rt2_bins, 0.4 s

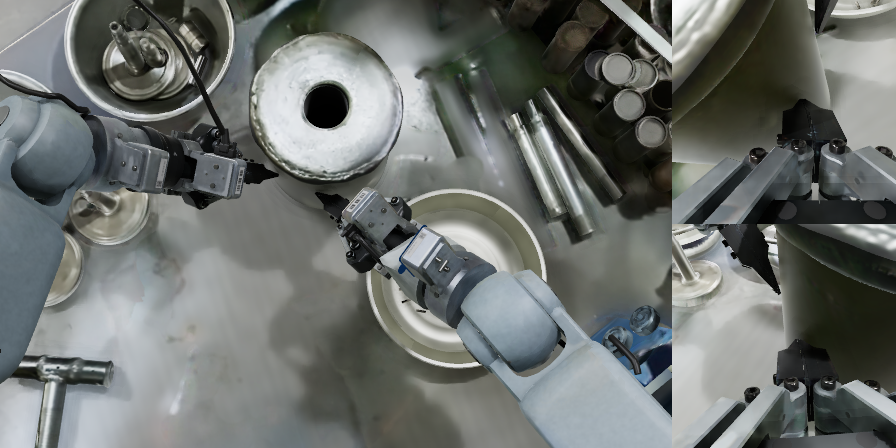R 446 -59 131, 62 53 -58, 66 -75 1, 0. L 483 -6 130, -5 -70 -72, -90 35 -28, 0. Camera 256 -44 1160, 15 -3 -99, -17 -99 0

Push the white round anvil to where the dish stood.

0 130 126 129 127 127 127 255 130 126 129 127 128 127 254
